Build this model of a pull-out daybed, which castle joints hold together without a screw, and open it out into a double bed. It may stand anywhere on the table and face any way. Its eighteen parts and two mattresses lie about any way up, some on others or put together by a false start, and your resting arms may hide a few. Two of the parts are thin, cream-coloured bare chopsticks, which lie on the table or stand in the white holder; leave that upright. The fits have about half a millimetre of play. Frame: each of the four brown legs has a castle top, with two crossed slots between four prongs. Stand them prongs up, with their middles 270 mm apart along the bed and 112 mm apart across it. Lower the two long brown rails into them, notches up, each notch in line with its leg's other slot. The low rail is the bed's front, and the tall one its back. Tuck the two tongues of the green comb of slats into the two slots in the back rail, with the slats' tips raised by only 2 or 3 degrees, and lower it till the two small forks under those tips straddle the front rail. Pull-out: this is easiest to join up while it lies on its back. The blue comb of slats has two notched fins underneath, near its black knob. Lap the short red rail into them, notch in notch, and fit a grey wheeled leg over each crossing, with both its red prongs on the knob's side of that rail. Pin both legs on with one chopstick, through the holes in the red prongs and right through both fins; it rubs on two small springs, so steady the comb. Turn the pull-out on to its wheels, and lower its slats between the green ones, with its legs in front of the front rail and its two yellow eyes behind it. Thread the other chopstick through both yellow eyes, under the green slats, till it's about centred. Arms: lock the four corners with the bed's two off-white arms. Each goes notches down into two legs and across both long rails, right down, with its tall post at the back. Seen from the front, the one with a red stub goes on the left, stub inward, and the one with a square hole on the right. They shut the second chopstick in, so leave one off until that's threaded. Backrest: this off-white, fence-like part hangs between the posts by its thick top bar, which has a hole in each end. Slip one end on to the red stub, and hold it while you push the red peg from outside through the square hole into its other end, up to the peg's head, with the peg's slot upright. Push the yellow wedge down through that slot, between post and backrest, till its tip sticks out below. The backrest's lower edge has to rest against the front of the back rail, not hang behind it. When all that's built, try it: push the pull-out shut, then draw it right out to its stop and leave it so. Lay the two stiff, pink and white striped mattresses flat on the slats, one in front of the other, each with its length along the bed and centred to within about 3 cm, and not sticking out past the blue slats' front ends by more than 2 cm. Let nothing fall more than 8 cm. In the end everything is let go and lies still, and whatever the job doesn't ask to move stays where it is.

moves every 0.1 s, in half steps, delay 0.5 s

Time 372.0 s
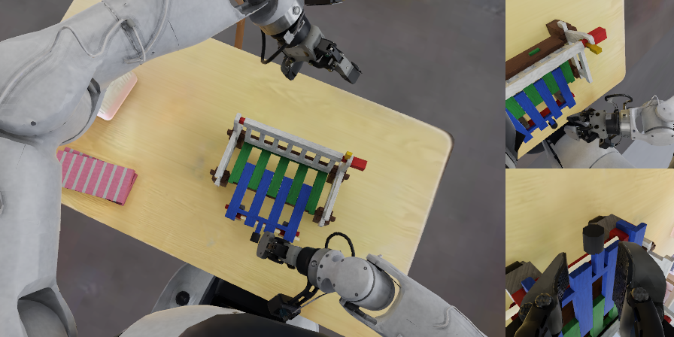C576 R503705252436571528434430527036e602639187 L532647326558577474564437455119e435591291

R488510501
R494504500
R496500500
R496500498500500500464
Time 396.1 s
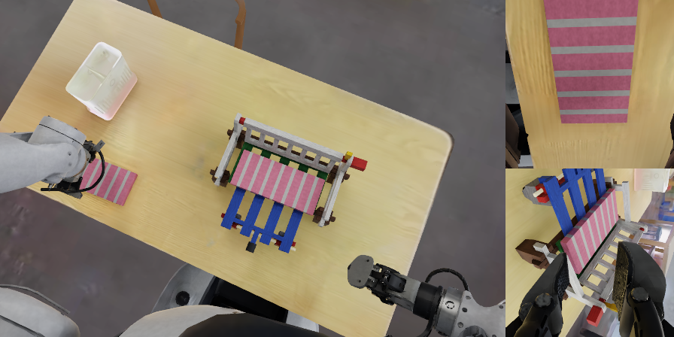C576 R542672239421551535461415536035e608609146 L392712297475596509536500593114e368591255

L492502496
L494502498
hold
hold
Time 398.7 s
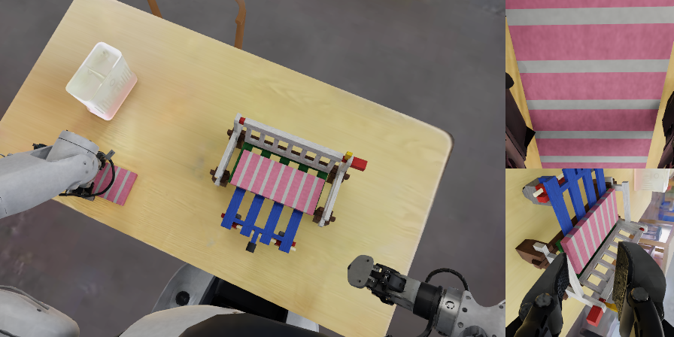C576 R542672239421551535461415536035e608609146 L390728299476597509535500594098e365616247

L502492500
L502480500
L502468500e499454518
L500458500e499442520
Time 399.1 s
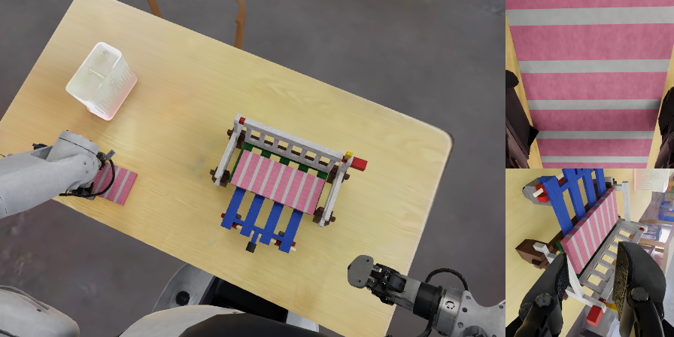C576 R542672239421551535461415536035e608609146 L390728299476597510535499594098e365616248

L500454502
L502464502
L502474500
L502488498
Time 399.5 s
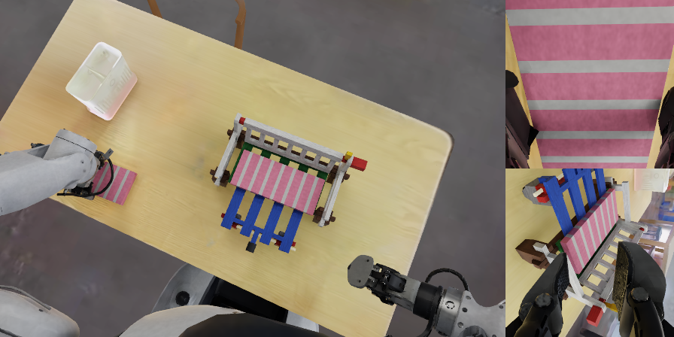C576 R542672239421551535461415536035e608609146 L391725299477597509534500594098e365611249

L502496498
hold
hold
hold
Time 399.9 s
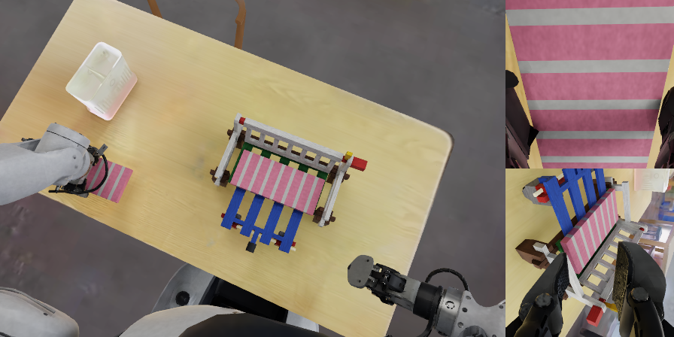C576 R542672239421551535461415536035e608609146 L390717299476597509535499594098e365603251

L502480498
L500462500
L498426502500504502490
L502400500500506502490
L510406504502524502490
L518428501502540502490
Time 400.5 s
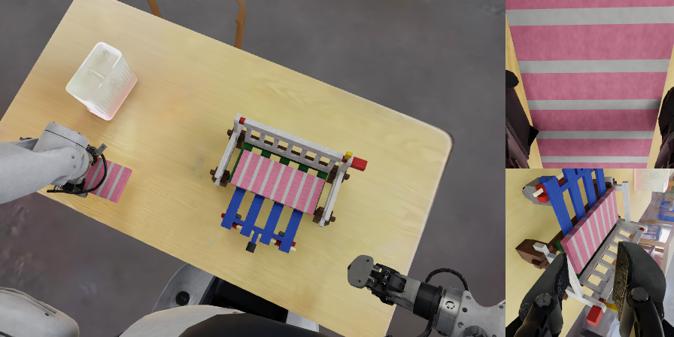C576 R542672239421551535461415536035e608609146 L391716299477597509535499594098e366597252

L532464492500560500490e514450489
L540486492500574500490
L549498484498578500490
L553498485498580502490
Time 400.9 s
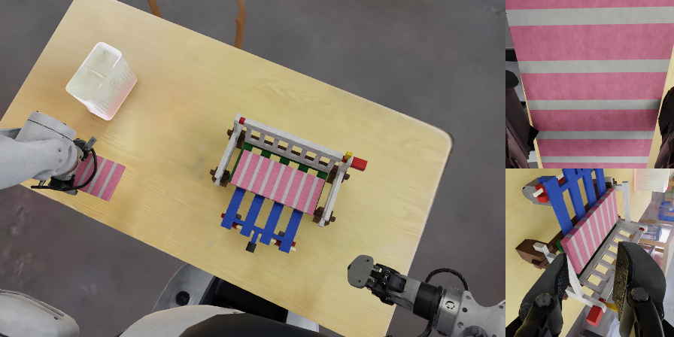C576 R542672239421551535461415536035e608609146 L392699299477597511541499591098e369581254

L559502479498580500490
L563502479498580500490
L569502473498578502490e511496512
L579500472498580502490e507504512
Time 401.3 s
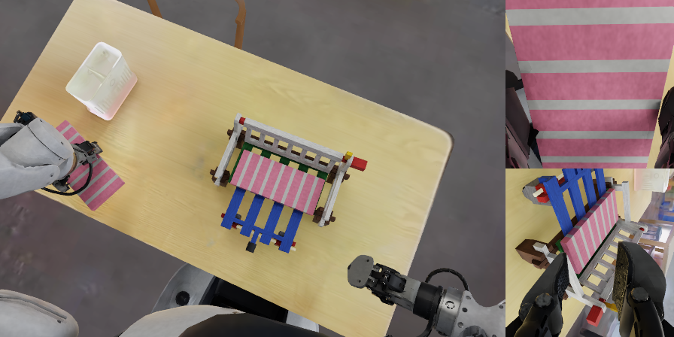C576 R542672239421551535461415536035e608609146 L399694299485596522580499560098e373570254

L593502468498580498490
L597500467498580498490
L604502459498580500490
L612502459500580502490e522528545
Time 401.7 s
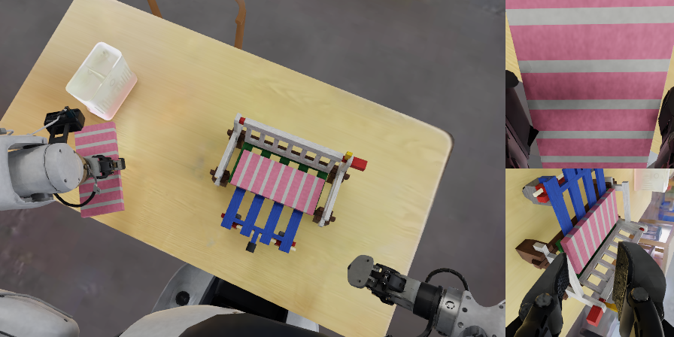C576 R542672239421551535461415536035e608609146 L412694296498596526600501504098e377566257

L622502452498580500490e531534555
L628500452498576498490
L628502450498576500490
L628504448498574500490
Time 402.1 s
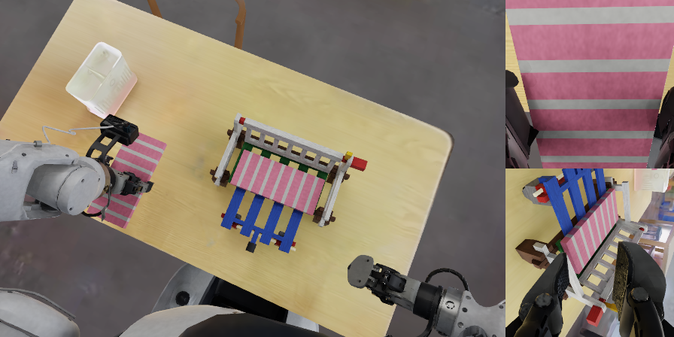C576 R542672239421551535461415536035e608609146 L432694290513597523586501449098e382568263

L628502452500572500490
L628502454500570500490
L628502454500568500490
L628500456502566498490
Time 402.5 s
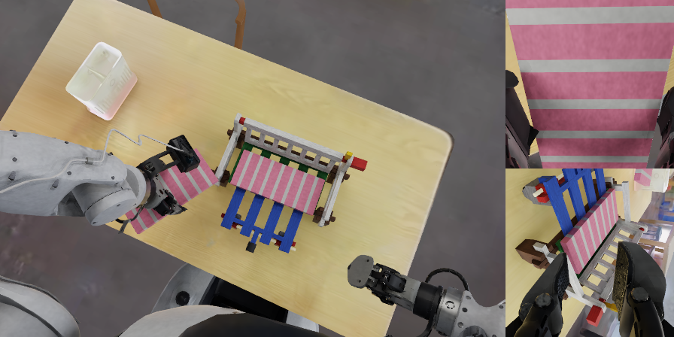C576 R542672239421551535461415536035e608609146 L456694280522597512546500411098e394571274

L612514463502556498490
L595530469502546500490e618518502
L555548481500528500490e590530502
L530558493500514500490
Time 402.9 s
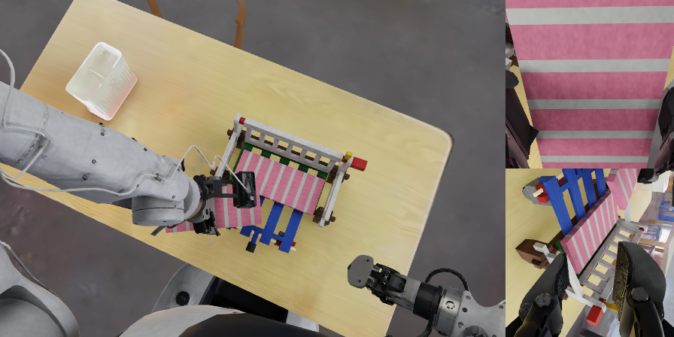C576 R542672239421551535461415536035e608609146 L482695270524597499497500400098e419571284

L506550500
L502536500
L502522502
L500514502
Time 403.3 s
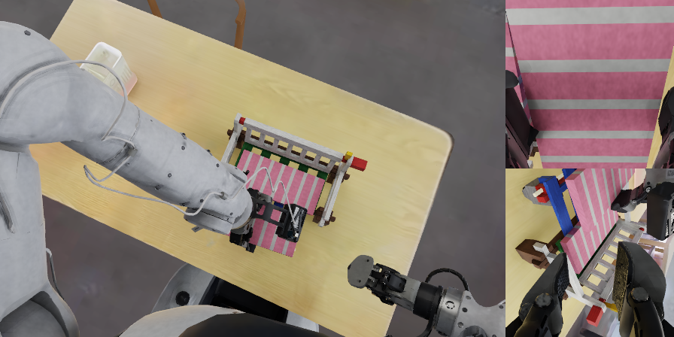C576 R542672239421551535461415536035e608609146 L500700263524597492465501406098e439574287

L502506502
L500502504
hold
hold
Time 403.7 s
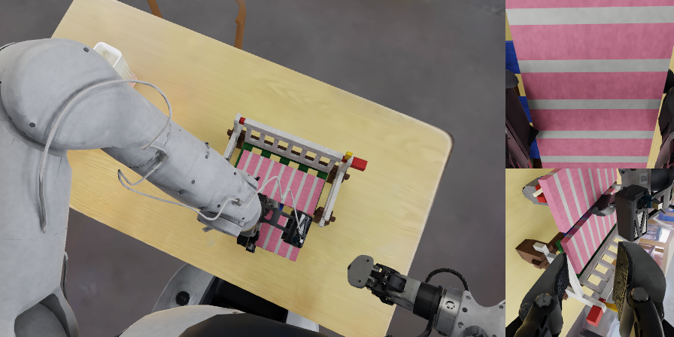C576 R542672239421551535461415536035e608609146 L501707263523597491463500407098e446580287

hold
hold
hold
L502500502502500498518
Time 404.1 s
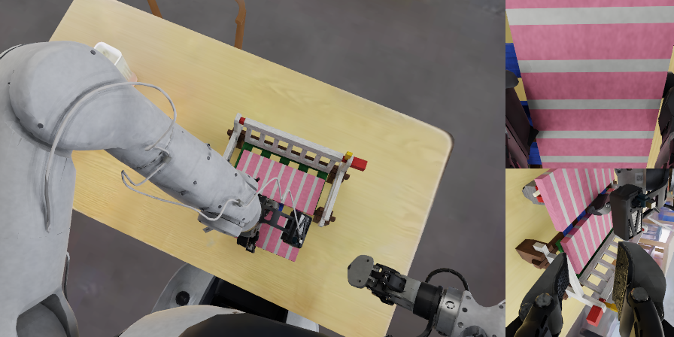C576 R542672239421551535461415536035e608609146 L501708263523597491463500407098e446581288

L502500502502500498518
L500500500500500500515
hold
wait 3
L496492498
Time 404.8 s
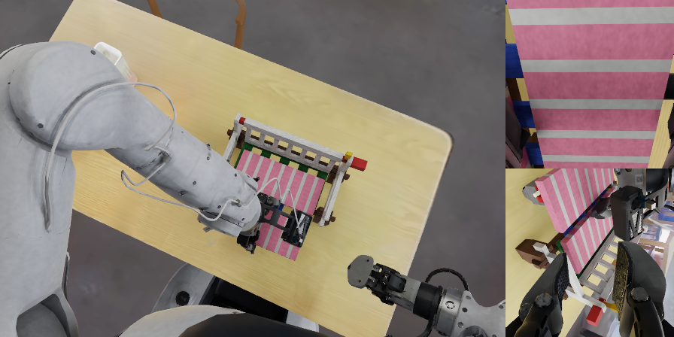C576 R542672239421551535461415536035e608609146 L501708264524597492463501407114e446581288

L496484500
L492466502
L488452505
L490454504
L494462504
L498480500
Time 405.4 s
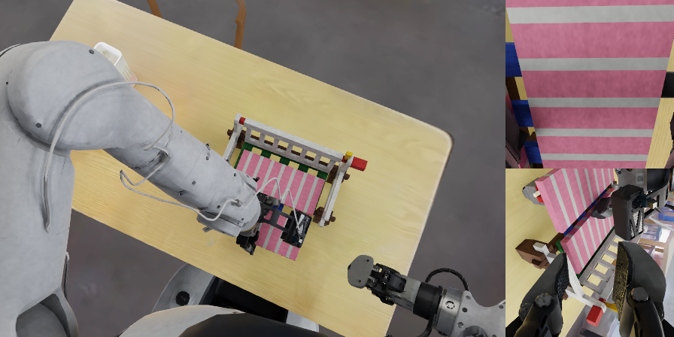C576 R542672239421551535461415536035e608609146 L501707263523597491463501407114e445579287

L500492500
hold
hold
hold
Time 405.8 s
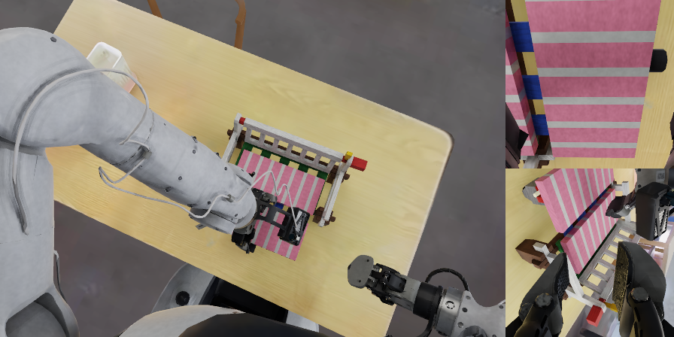C576 R542672239421551535461415536035e608609146 L499699264523597491463501407114e441574286

L484490507500500500506
L469480514500500500506
L435460529
L412446538
L396436549
L392432549e387434437
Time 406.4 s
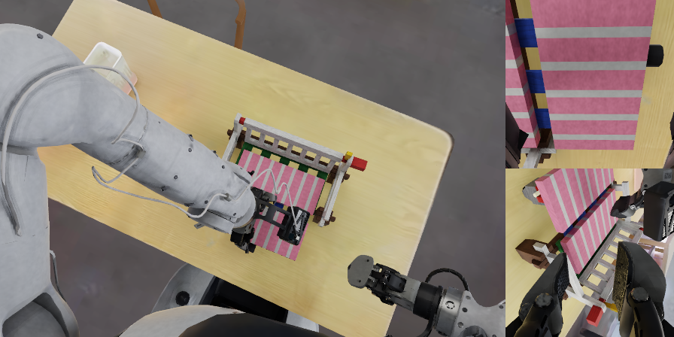C576 R542672239421551535461415536035e608609146 L498698264524597491463500407116e437570285

L396432549e392440427
L400436549
L428452539
L453466528
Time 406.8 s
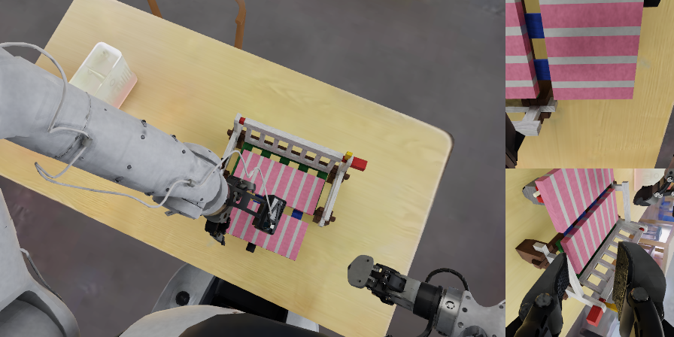C576 R542672239421551535461415536035e608609146 L481688271523597491462500407119e422562280

L479484513
L492494506
hold
hold
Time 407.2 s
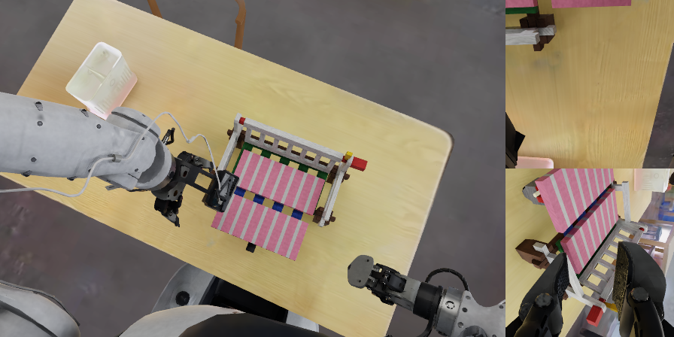C576 R542672239421551535461415536035e608609146 L462676279523597491463500407119e403553269

hold
hold
hold
hold
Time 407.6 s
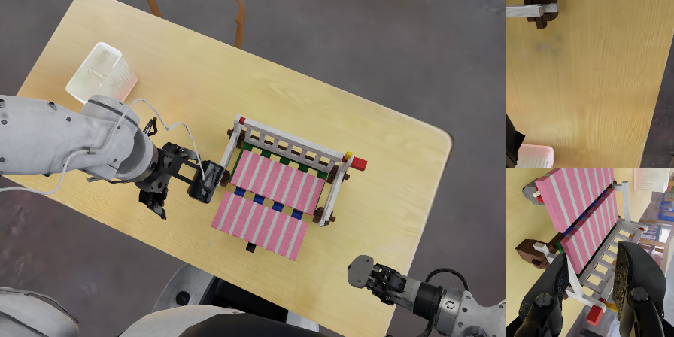C576 R542672239421551535461415536035e608609146 L459674281523597491463501407119e399552265

hold
hold
hold
hold
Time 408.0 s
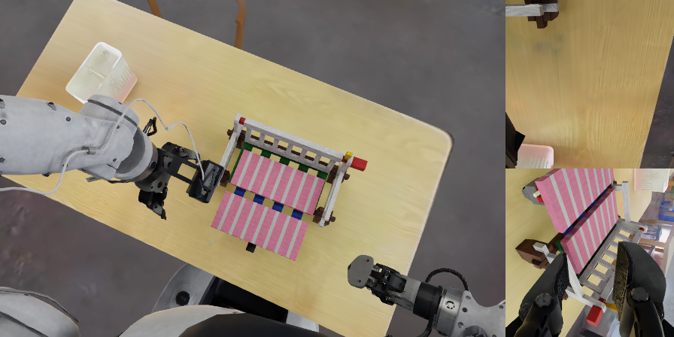C576 R542672239421551535461415536035e608609146 L459674281524597491463501407119e399552264

hold
hold
hold
hold
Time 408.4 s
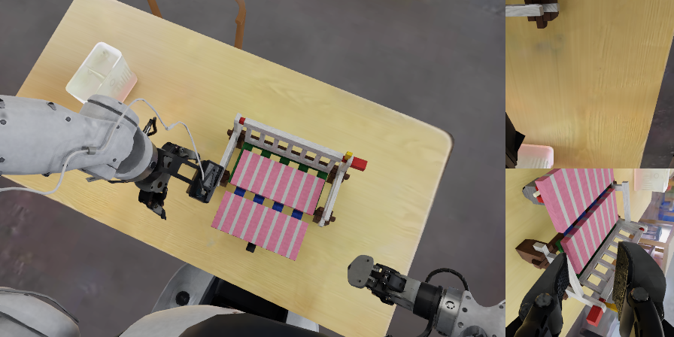C576 R542672239421551535461415536035e608609146 L459674281524597491463501407119e399552264

done
